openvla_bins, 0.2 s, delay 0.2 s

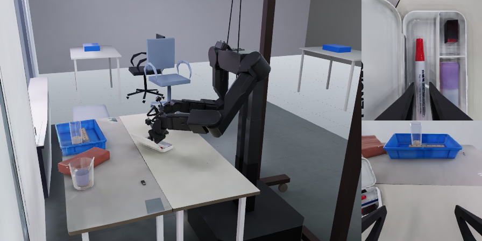R -182 -18 2093, -88 45 -18, -36 -34 87, 99. L -147 127 1908, -31 75 59, 67 -26 69, 21. Camera 797, 0 -94 -34

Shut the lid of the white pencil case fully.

128 128 128 128 128 128 252 127 118 125 128 128 128 53
